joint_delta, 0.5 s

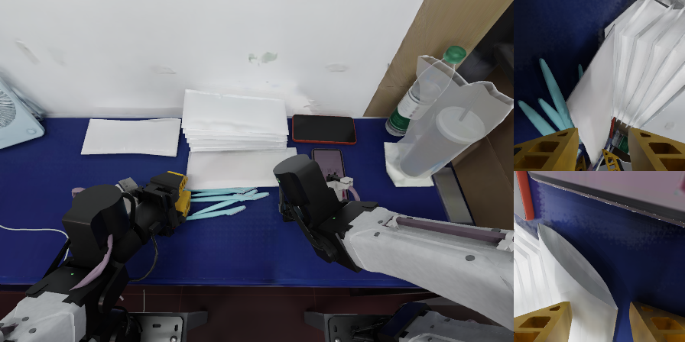R joints 37 87 27 12 17 113, 297 -69 24, 68 14 -72, -72 -7 -70, 37. L joints -8 54 3 22 17 -94, 263 149 65, 79 -38 -47, 51 -1 86, 32. Camera 59 1 539, 46 0 -89, 1 -100 0

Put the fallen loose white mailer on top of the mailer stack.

R502518538477504522501 L500500500500500500501
